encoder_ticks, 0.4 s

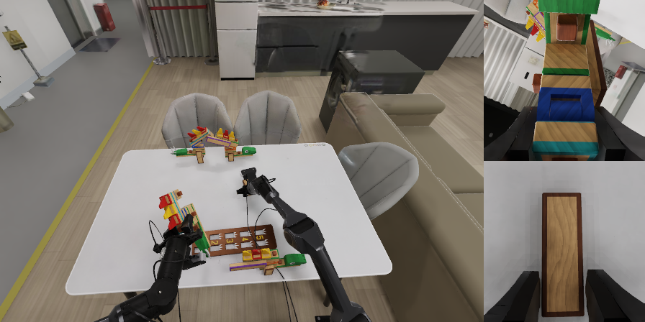R joints 25 150 -132 -8 46 15, 573 -49 19, 49 12 -86, 24 -97 0, 31. L joints -58 55 -32 87 56 50, 274 189 287, 98 -2 -21, -8 90 -42, 31. Camera -68 23 907, 69 -3 -72, -5 -100 0
2332,3749,551,1955,2576,2219,31,1386,2669,1686,3042,2684,2614,31

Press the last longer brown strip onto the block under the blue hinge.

2344,3701,559,1979,2604,2255,0,1386,2669,1686,3042,2684,2614,0
